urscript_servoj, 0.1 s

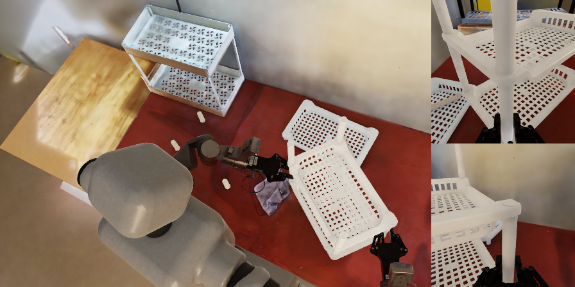R joints -50 41 33 -95 50 -21 48, 340 -415 149, 86 49 -9, 50 -87 0, 17. L joints -6 24 40 -113 -14 24 -27, 353 -111 149, 32 -91 -26, -94 -34 0, 17. Camera 0 -347 1240, 25 41 -88, 57 -80 -20
servoj([-0.8771, 0.7194, 0.5838, -1.6664, 0.8759, -0.3681, 0.8442]) # right
rq_move(194) # right
servoj([-0.0993, 0.4146, 0.7025, -1.9696, -0.2478, 0.4187, -0.4759]) # left
rq_move(192) # left

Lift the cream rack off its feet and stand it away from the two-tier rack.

servoj([-0.8795, 0.7176, 0.6016, -1.6376, 0.8890, -0.3752, 0.8584]) # right
rq_move(255) # right
servoj([-0.1187, 0.3813, 0.7286, -1.9452, -0.2285, 0.4246, -0.4693]) # left
rq_move(255) # left
